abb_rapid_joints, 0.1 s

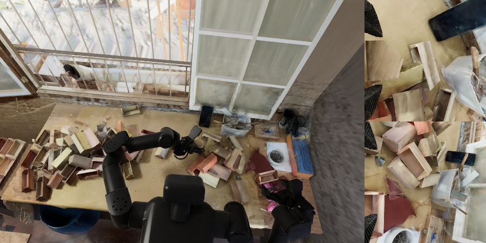R joints 23 -24 -72 -151 4 75 96, 263 -448 188, 75 30 -59, 36 -93 -2, 95. L joints -81 30 -78 -107 120 44 57, 482 -75 106, 51 -40 -76, -62 -78 -1, 75. Camera -161 -2 1272, 57 3 -82, 9 -100 3
T_ROB_R: MoveAbsJ [23.4,-23.8,-71.5,-150.9,4.4,75.3,95.9], vmax, fine, tool0;
T_ROB_R: g_MoveTo 94.6;
T_ROB_L: MoveAbsJ [-81.5,29.8,-78.5,-107.2,120.1,43.9,56.8], vmax, fine, tool0;
T_ROB_L: g_MoveTo 74.6;

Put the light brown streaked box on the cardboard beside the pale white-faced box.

T_ROB_L: MoveAbsJ [-81.5,29.7,-78.5,-107.0,120.5,44.1,56.8], vmax, fine, tool0;
T_ROB_L: g_MoveTo 32.9;
